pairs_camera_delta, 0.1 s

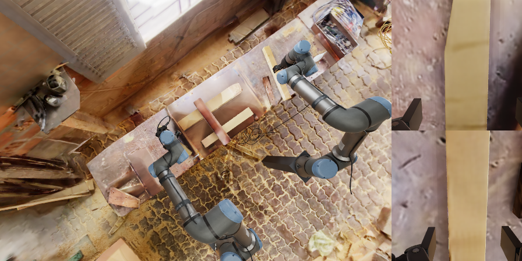R 591 -428 1362, 0 11 99, -94 34 -4, 64. L -154 72 1319, 0 12 99, 65 -75 9, 87. Camera 1370, 0 -12 -99

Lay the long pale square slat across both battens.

R: position x=-1 y=+2 z=+15 grip=+1 | L: grip=+1
